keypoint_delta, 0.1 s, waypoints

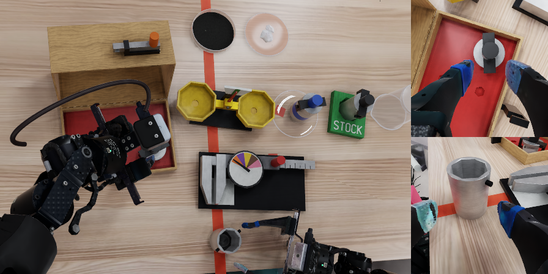R 236 840 -10, -95 23 23, 24 -1 97, 61. L 61 804 148, 56 79 27, 44 -1 -90, 34. Camera 873, 20 96 21, 98 -20 0

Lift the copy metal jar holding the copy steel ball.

R473505507499503494500502503 L517524506501501494498501503
